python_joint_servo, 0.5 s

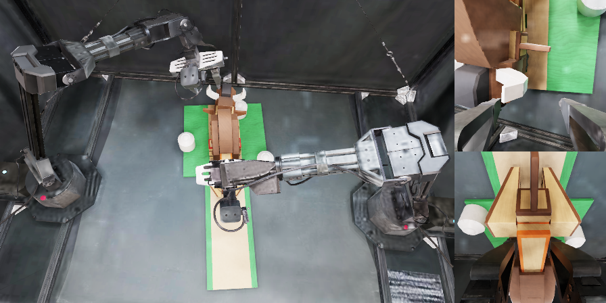R joints 6 23 -7 -26 73 -85, 58 0 110, 41 5 -91, -13 99 -1, 31. L joints 46 25 -13 -17 73 133, 310 78 122, -15 -27 -95, -13 96 -25, 62. Camera -260 -17 867, 44 2 -90, 8 -100 1
right.servo_j([0.096, 0.403, -0.116, -0.459, 1.279, -1.485])
right.gripper.move(0.031)
left.servo_j([0.811, 0.433, -0.227, -0.297, 1.275, 2.325])
left.gripper.move(0.062)

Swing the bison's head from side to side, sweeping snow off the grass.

right.servo_j([0.096, 0.402, -0.115, -0.459, 1.278, -1.485])
right.gripper.move(0.000)
left.servo_j([0.716, 0.598, -0.549, -0.278, 1.392, 2.193])
left.gripper.move(0.063)
